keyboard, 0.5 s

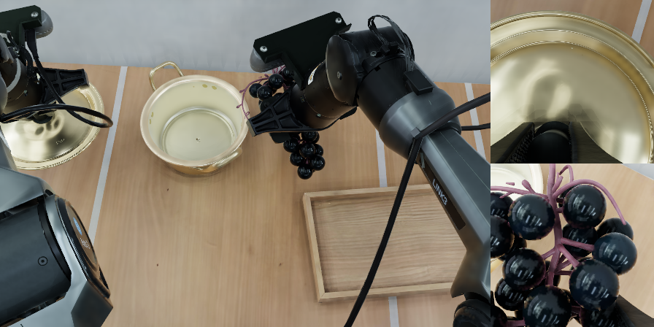R 65 551 357, -20 92 34, 90 4 43, 65. L -281 562 377, -8 95 31, 96 -1 28, 22. Camera 707, 0 89 46, 100 0 0

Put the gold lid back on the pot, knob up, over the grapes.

R> a48 f1 w24 i4 q3 j2 x10 L> d1 x10
